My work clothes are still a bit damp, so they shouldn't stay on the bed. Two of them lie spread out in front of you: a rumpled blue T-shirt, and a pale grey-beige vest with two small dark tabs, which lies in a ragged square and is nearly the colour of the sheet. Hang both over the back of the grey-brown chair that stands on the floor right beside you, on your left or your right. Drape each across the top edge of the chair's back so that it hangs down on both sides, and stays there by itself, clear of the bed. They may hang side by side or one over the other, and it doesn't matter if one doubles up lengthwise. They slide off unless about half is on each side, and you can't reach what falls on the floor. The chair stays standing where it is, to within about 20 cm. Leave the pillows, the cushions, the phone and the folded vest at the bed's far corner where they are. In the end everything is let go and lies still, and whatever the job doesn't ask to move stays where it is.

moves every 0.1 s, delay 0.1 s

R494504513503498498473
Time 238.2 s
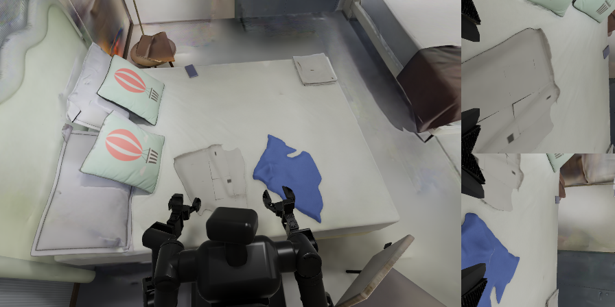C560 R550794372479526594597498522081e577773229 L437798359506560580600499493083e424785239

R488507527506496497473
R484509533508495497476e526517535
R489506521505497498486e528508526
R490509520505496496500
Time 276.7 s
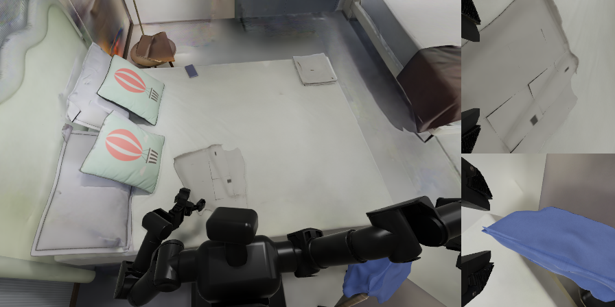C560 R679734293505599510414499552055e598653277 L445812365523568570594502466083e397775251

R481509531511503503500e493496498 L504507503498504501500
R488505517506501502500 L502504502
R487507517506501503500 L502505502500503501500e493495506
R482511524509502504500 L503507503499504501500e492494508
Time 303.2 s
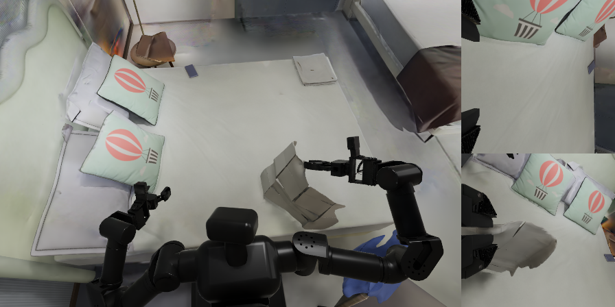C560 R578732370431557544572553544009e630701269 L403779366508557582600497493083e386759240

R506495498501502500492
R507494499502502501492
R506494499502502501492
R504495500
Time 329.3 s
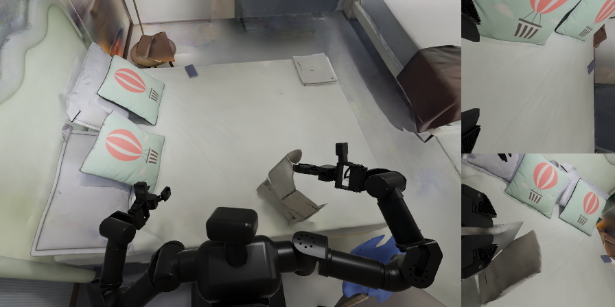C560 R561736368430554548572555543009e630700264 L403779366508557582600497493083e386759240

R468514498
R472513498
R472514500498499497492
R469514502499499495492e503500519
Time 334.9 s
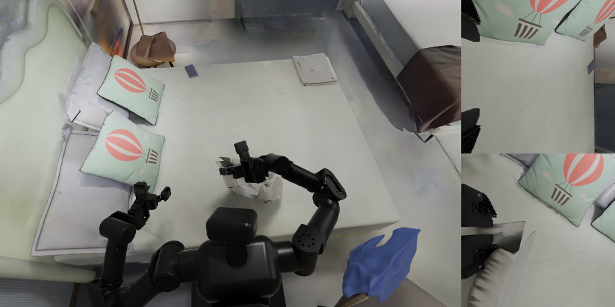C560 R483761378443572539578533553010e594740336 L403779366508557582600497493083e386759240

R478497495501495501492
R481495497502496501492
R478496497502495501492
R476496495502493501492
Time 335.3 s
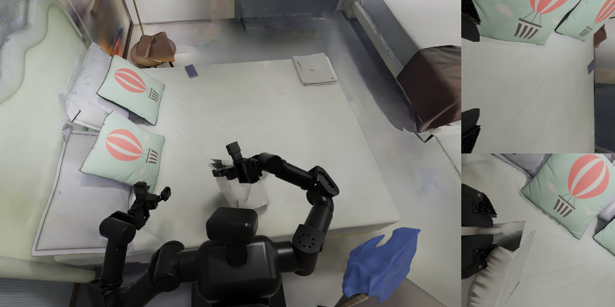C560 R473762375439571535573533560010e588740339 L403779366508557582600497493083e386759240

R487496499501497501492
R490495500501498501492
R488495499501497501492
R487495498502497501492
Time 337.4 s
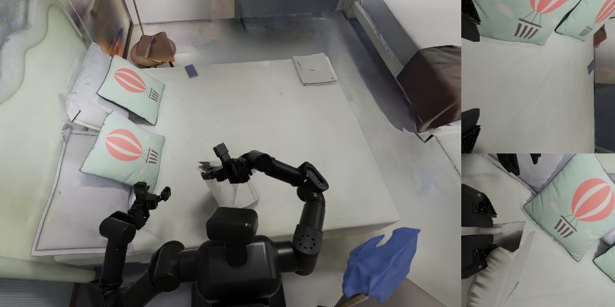C560 R463761373435570530566532567010e579738343 L403779366508557582600497493083e386759240

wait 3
R504491514497501500492
R508481528494502500492
R513476538494503500492
R514477537494503500492
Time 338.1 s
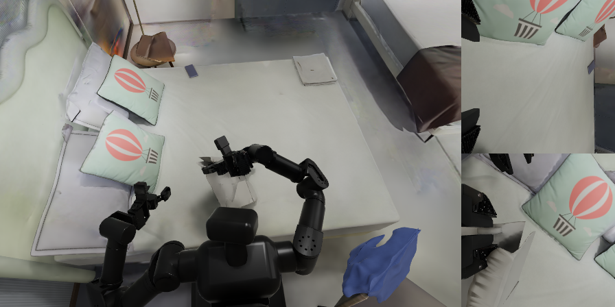C560 R465755381436572526567537564010e578733345 L403779366508557582600497493083e386759240

R516480534494502500492
R517482531494502501492
R513489522496502501492
R513492519497502501492
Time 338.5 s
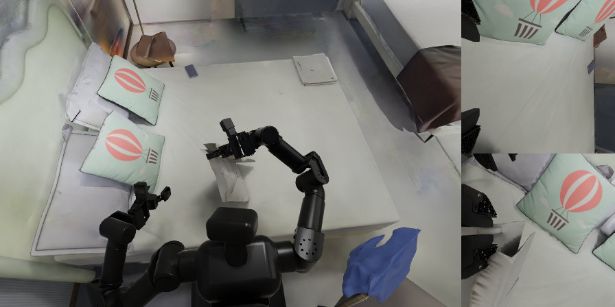C560 R470747393435573523568542559010e575724347 L403779366508557582600497493083e386759240

R514491517497500501492
R515490518497501501492
R509494512
R507496508498501501492
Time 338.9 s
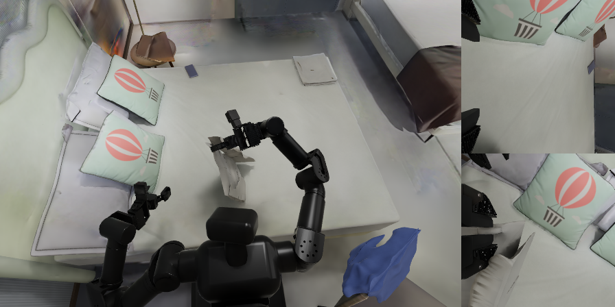C560 R474744399435573520568545557010e575720348 L403779366508557582600497493083e386759240

R508497507
R509496508
R507496507499500501492
R506497505
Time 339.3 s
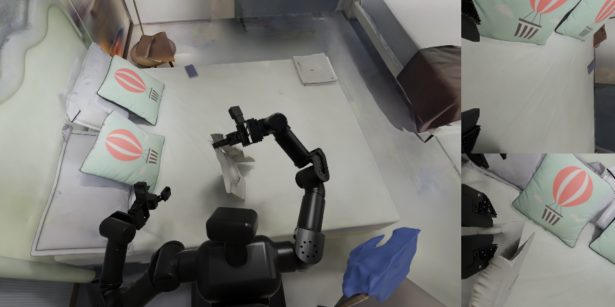C560 R477742402434572519568547557010e574718348 L403779366508557582600497493083e386759240

R506498505
R506498505499500500492
R505497505
R504498503
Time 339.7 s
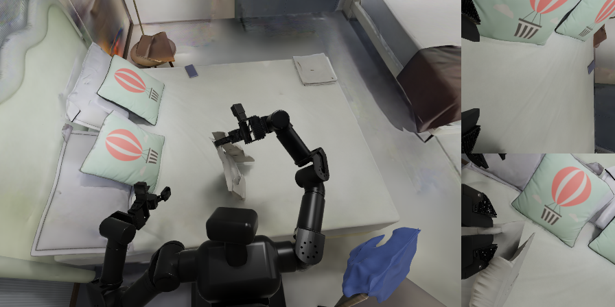C560 R479741404433572519568548556010e574717348 L403779366508557582600497493083e386759240

R502500501
hold
hold
hold
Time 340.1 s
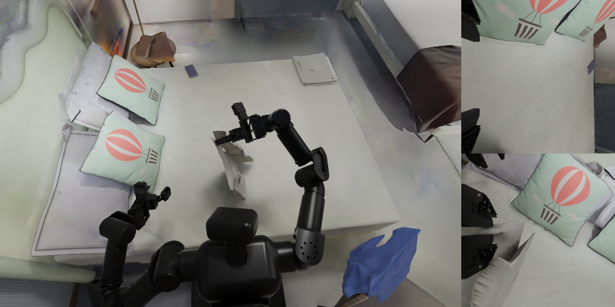C560 R479741404434572519568548556010e573716348 L403779366508557582600497493083e386759240

hold
R500499511495505504492
R499498523491511507492
R501498530490513507492
R501498529490513507492
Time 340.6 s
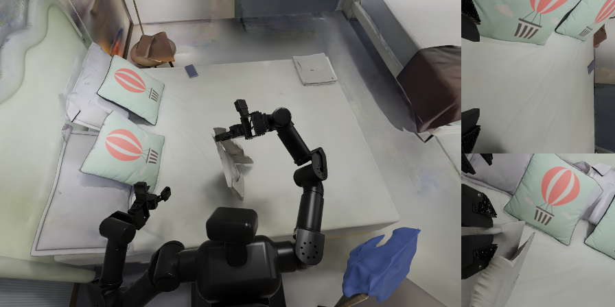C560 R479740411430569519569558543010e571716349 L403779366508557582600497493083e386759240

R502498528490513508492
R503499527490513508492
R503500526490513508492
R504500526491513508492
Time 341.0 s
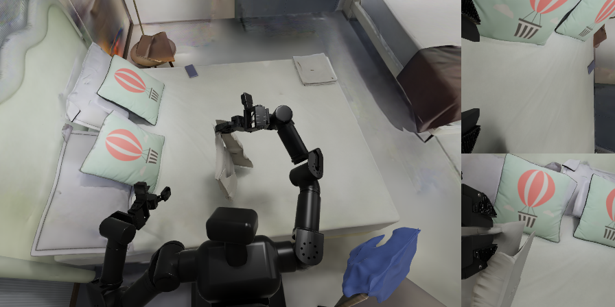C560 R479738423427564523568570521010e567716349 L403779366508557582600497493083e386759240

R506500524490513508492
R508500522489512508492
R510502519489512508492
R512502518489512508492
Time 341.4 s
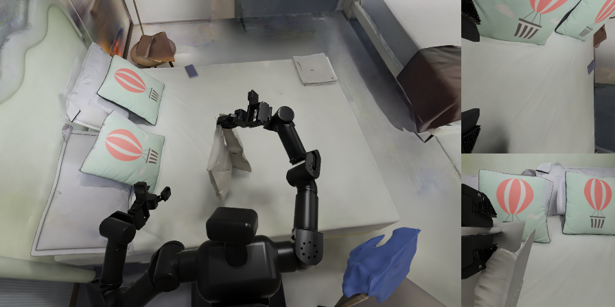C560 R481738432425560527562579498010e565717350 L403779366508557582600497493083e386759240

R513502514490510507492
R513502512491508505492
R511502509492507505492
R506501505495504503492e499508500
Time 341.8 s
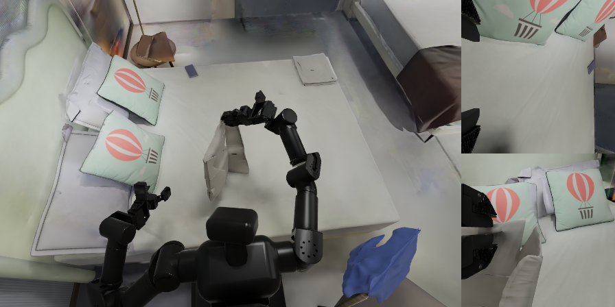C560 R485739437424558529554582479010e565720350 L403779366508557582600497493083e386759240

R505501502497503502492
R505500503496503503492
R507501503495503503492
R507502504495504503492
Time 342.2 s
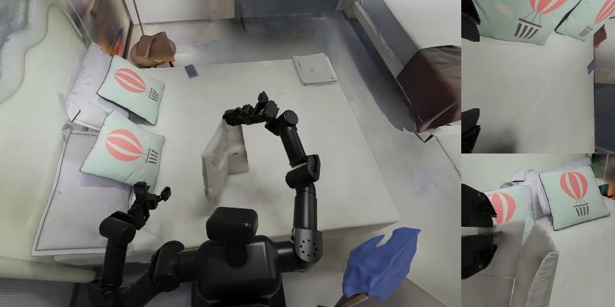C560 R488739438423557529551582473010e566722349 L403779366508557582600497493083e386759240

R506502504496504503492
R507503503496503502492
R505502501e496506500
R502502501e496505500
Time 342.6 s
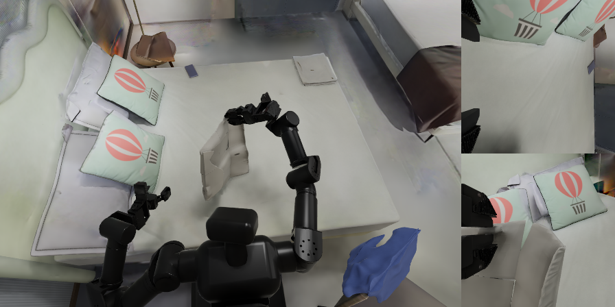C560 R490739440424557529548581467010e566723349 L403779366508557582600497493083e386759240

hold
hold
hold
hold
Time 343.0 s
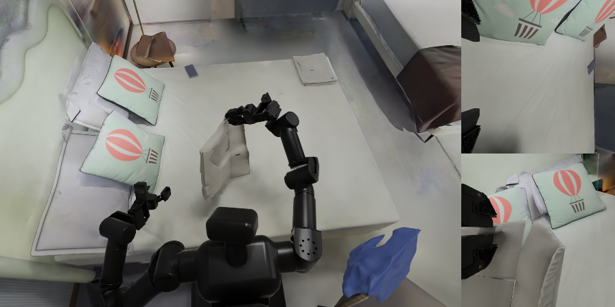C560 R490740440423557529547581466010e565724349 L403779366508557582600497493083e386759240

hold
hold
R497500498501501492492
R494499496502502484492
R490498495502503481492
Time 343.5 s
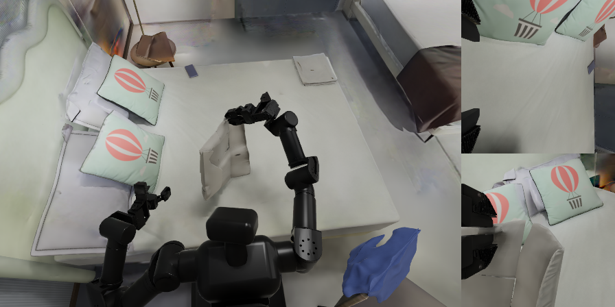C560 R489740439430565531555576466010e565723349 L403779366508557582600497493083e386759240

R489497496502504482492
R486497497502506484492
R486497499502508484492
R485499500503511487492
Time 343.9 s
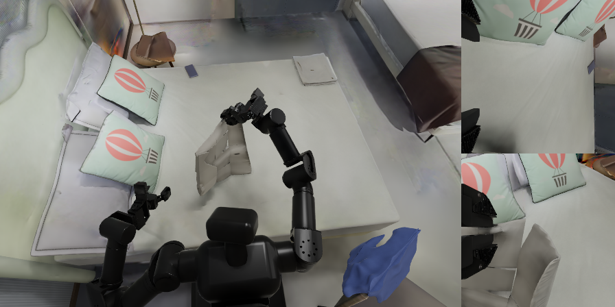C560 R485740439452579538569561461010e561721350 L403779366508557582600497493083e386759240

R484499502504513489492
R483502504505515493492e491494501
R482502505506516497492e491494501
R486502504509516498492
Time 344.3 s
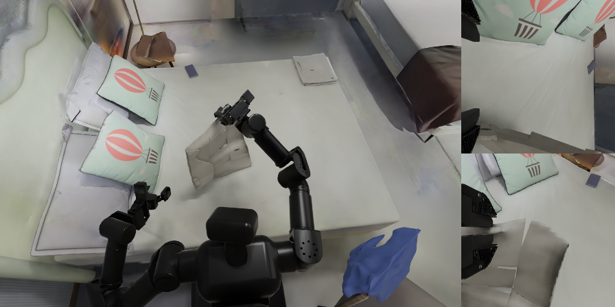C560 R479740441470579553564558450010e555721350 L403779366508557582600497493083e386759240

R484502501510515500492
R480501487512511501492
R480499478514509502492e502511499
R484496468512501502492e515505499
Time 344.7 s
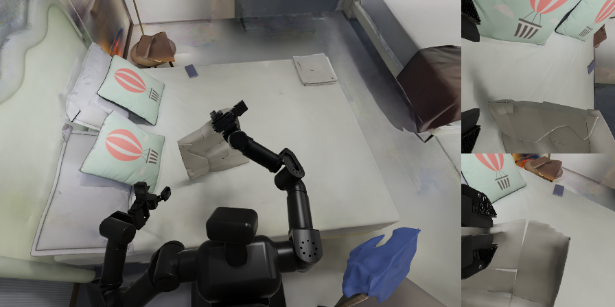C560 R473740438480568571552569449010e554724350 L403779366508557582600497493083e386759240

R492493464509495499492
R496490464507493500492
R496495477504495500492
R500493478504494500492
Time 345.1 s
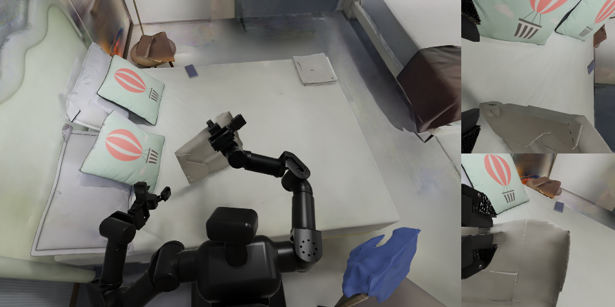C560 R470737425474561575555573460010e562725349 L403779366508557582600497493083e386759240

R505489472505492500492e529492497
R505486466506490500492e533490495
R503488479505494499492
R510487484505493499492
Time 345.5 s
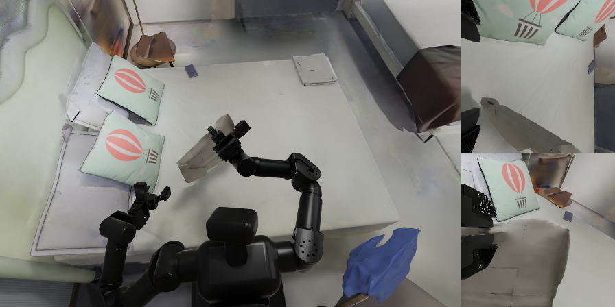C560 R473734414466557575559575470010e573724348 L403779366508557582600497493083e386759240

R519483482506491498492
R524478481507491499492
R525480489506492499492
R531482500505495498492e537491482
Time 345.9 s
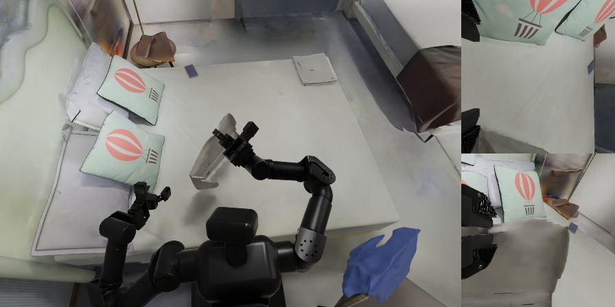C560 R481728408458552574564575484010e586723344 L403779366508557582600497493083e386759240

R534481506506496498492e535491481
R520485503505498499492
R521489506503499500492
R527491508503498499492
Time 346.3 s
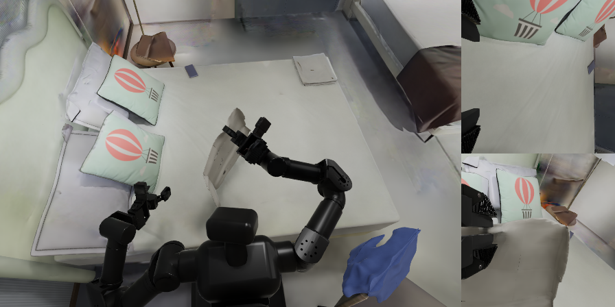C560 R491724410455550574566575491009e597721338 L403779366508557582600497493083e386759240

R538487514504500498492
R523490509503500499492
R522492509503499500492
R529492510503498499492
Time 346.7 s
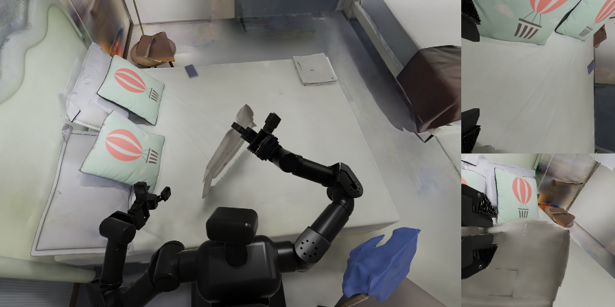C560 R501721414453547575567574495009e605720332 L403779366508557582600497493083e386759240

R540491515503500498492
R524492509e509503490
R524493507502500500492e509504489
R530496507502499500492
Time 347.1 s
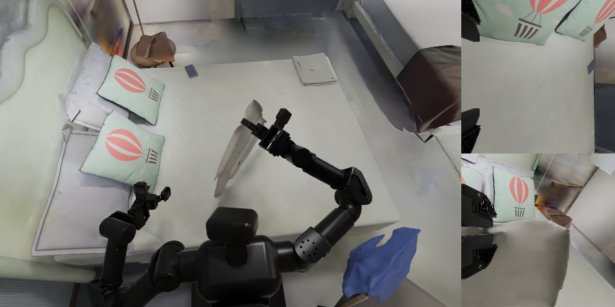C560 R511719417452546575568573499009e611719327 L403779366508557582600497493083e386759240

R541495511503500499492
R525495507
R525497504501500499492
R531499502501498499492
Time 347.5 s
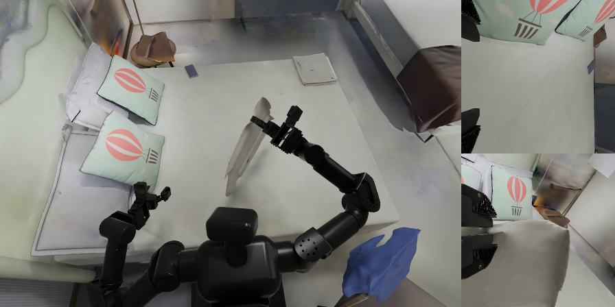C560 R522718420451545575569572502009e617719320 L403779366508557582600497493083e386759240

R542498505502499499492
R526498504
R525500499501499500492
R530502494501497500492
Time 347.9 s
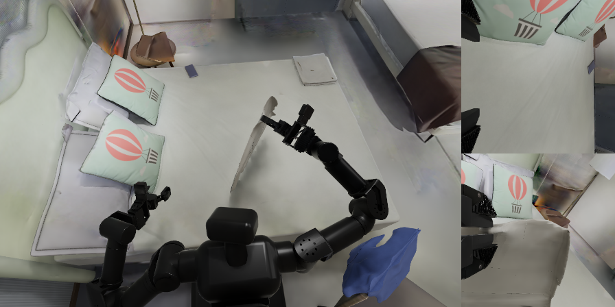C560 R534718420449544573569572505009e621717314 L403779366508557582600497493083e386759240

R542502496500499500492e511500478
R525500498
R524501495501499501492
R529502490501497501492
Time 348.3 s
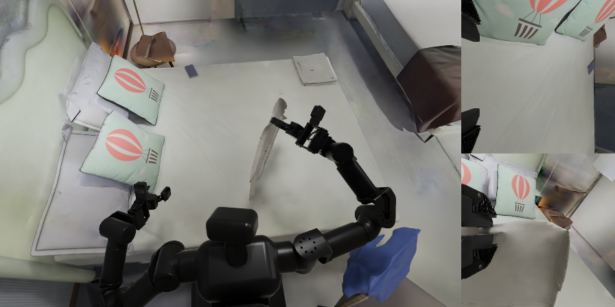C560 R545719418446543572569572508009e625717307 L403779366508557582600497493083e386759240

R540503490500499500492
R524501495
R523501493500500500492
R527502486500498501492
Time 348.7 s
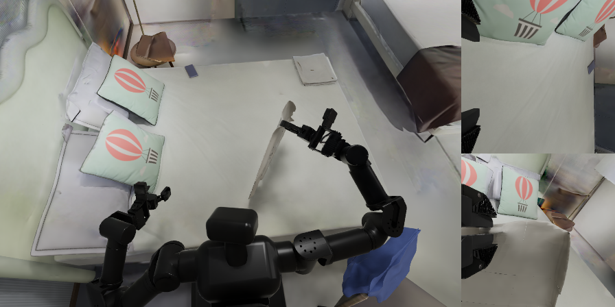C560 R557721413443543570568573510009e628715298 L403779366508557582600497493083e386759240

R535502487
R523502492
R517502493500500500492
R516502491
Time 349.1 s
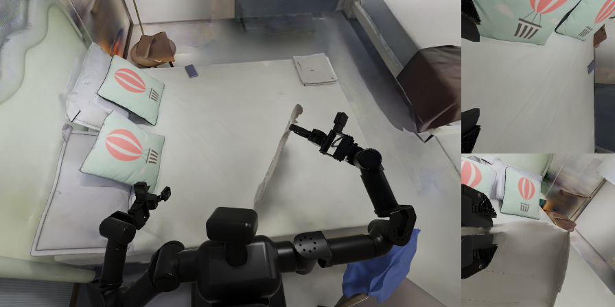C560 R565721410442543569567573511009e630713293 L403779366508557582600497493083e386759240

R519501493500500500492
R515501494
R512501495
R510501496
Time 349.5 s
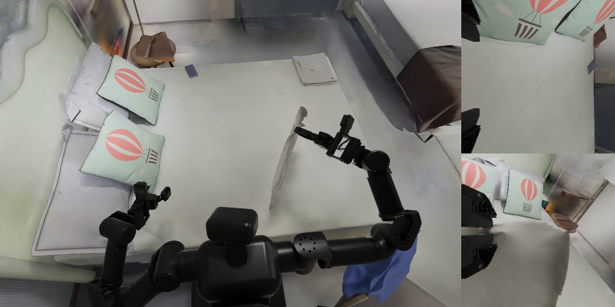C560 R571722407441543569567574511009e631712289 L403779366508557582600497493083e386759240

R509501497500500501492
R509501497
R509502497
R508501497
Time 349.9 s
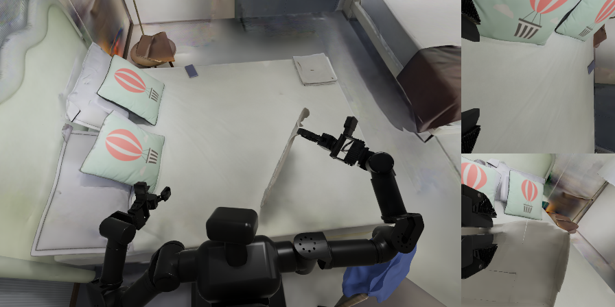C560 R573722405441542568566574512009e631712287 L403779366508557582600497493083e386759240

R506501499
R504500500
R503500501
R502500501
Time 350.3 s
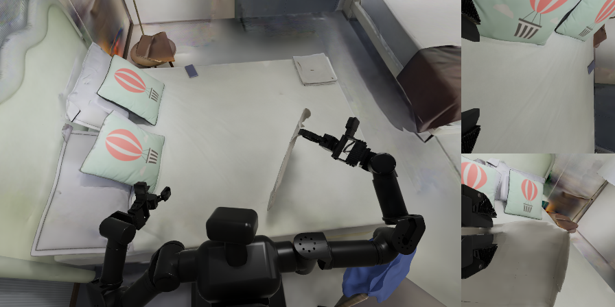C560 R575722405441542568566574511009e631711287 L403779366508557582600497493083e386759240

hold
hold
hold
hold
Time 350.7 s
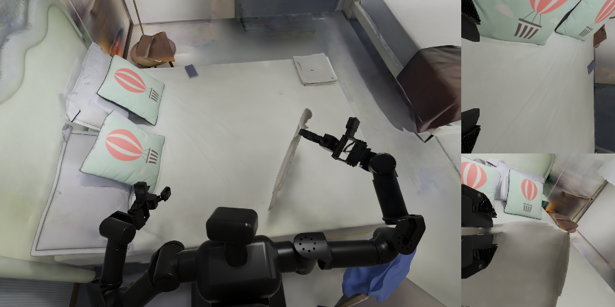C560 R575722405441542569566574511009e631711287 L403779366508557582600497493083e386759240

hold
hold
hold
hold
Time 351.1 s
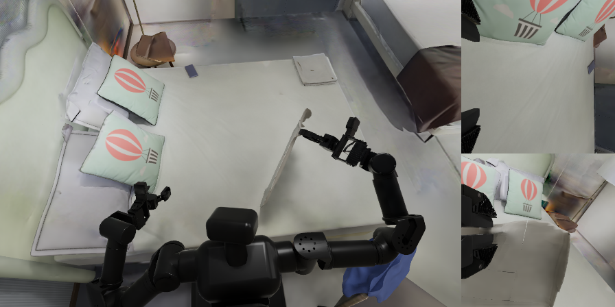C560 R575722405441542569566574511009e631711287 L403779366508557582600497493083e386759240

hold
hold
hold
hold
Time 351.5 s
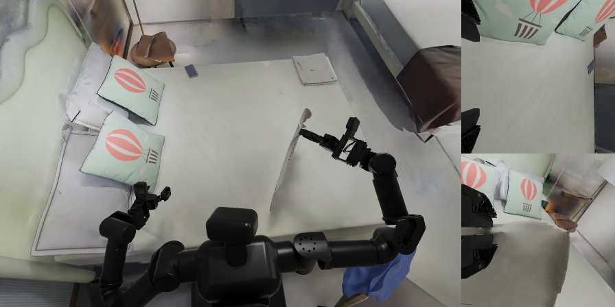C560 R575722405441542569566574511009e631711287 L403779366508557582600497493083e386759240

hold
hold
hold
hold
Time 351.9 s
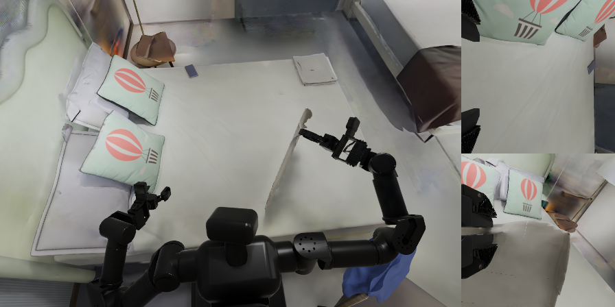C560 R575722405441542569566574511009e631711287 L403779366508557582600497493083e386759240

hold
hold
hold
hold
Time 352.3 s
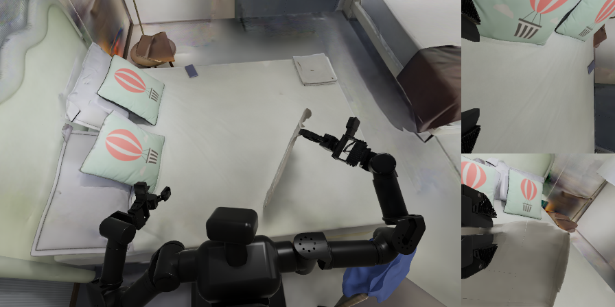C560 R575722405441542569566574511009e631711287 L403779366508557582600497493083e386759240

hold
hold
hold
hold
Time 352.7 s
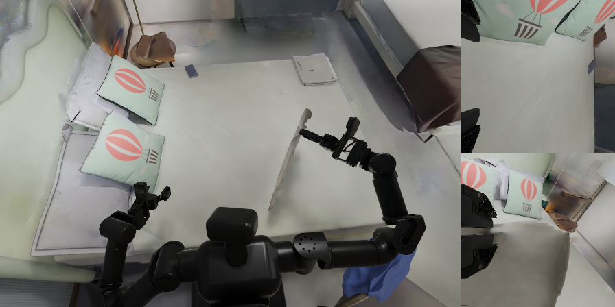C560 R575722405441542569566574511009e631711287 L403779366508557582600497493083e386759240

hold
hold
hold
hold
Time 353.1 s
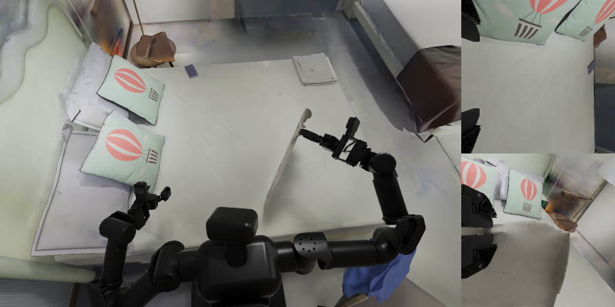C560 R575722405441542569566574511009e631711285 L403779366508557582600497493083e386759240

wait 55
R508497487500500501492
R516494475500501502492
R520493470500501502492
R510497480
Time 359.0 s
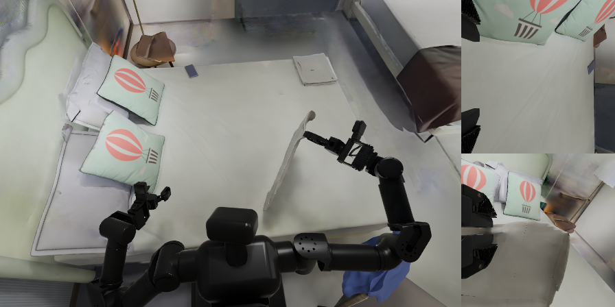C560 R581720397441541569565576511009e632709278 L403779366508557582600497493083e386759240

R510496480500500501492
R514495474500500502492
R520493470500501503492
R512496481
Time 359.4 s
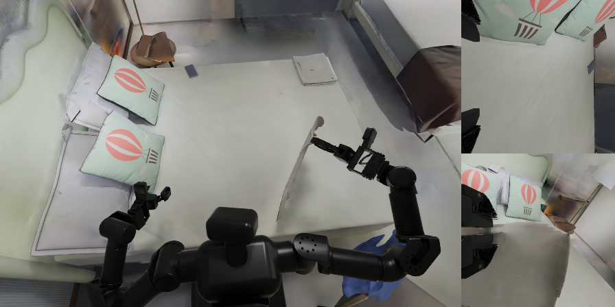C560 R587718388440539570563577511009e631706269 L403779366508557582600497493083e386759240

R512495481500501501492e495491480
R515493474500501502492e493489474
R519492470500502502492
R512496481
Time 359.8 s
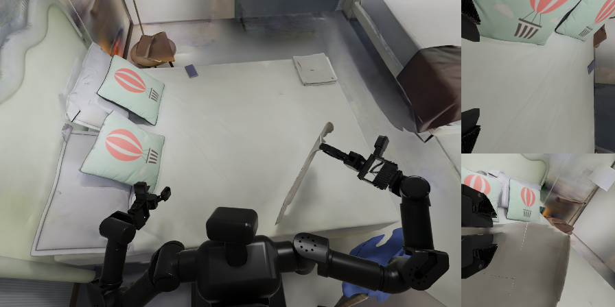C560 R593715379440538571561579510009e629703260 L403779366508557582600497493083e386759240

R513496481500501502492
R516494474
R522492471500502502492
R514494482e493494484
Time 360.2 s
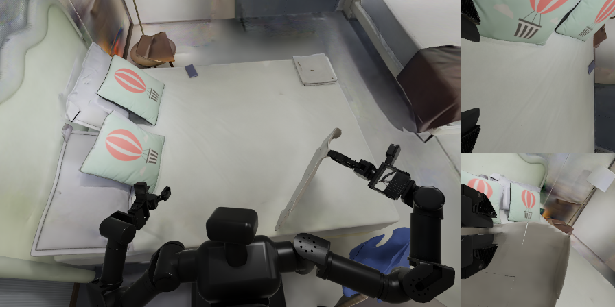C560 R600713369440537571559580509009e627701252 L403779366508557582600497493083e386759240

R513494482501502501492e492493484
R516494475500503501492
R520492470500503502492
R513494481
